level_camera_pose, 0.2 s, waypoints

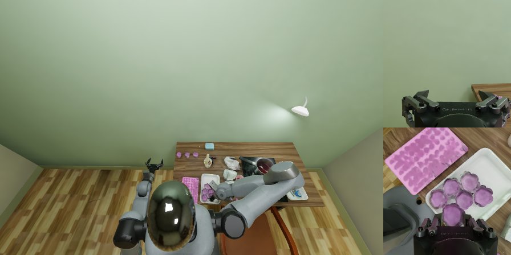R 117 1206 334, -17 97 18, 73 0 68, 41. L -327 1121 623, 8 29 95, 100 1 -9, 102. Camera 1289, -2 76 65, 100 3 0
R529802334483597518573500568041 L418780406508529595600501491102

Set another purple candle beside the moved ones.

R524790343482596520574500567024
